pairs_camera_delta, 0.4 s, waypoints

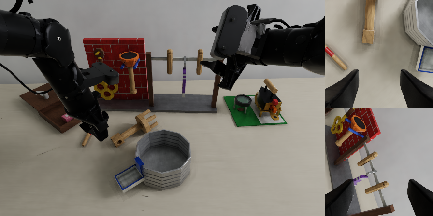R 109 -131 477, -54 -23 81, 34 -94 -4, 70. L -150 44 496, 16 69 71, 66 46 -60, 54. Camera 452, -2 -78 -62

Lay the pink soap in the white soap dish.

R: position x=+0 y=+0 z=+0 rotation rx=+0.0 ry=+0.0 rz=-0.1 grip=+1 | L: position x=-128 y=-70 z=+107 rotation rx=+9.0 ry=-3.1 rz=-11.3 grip=+1
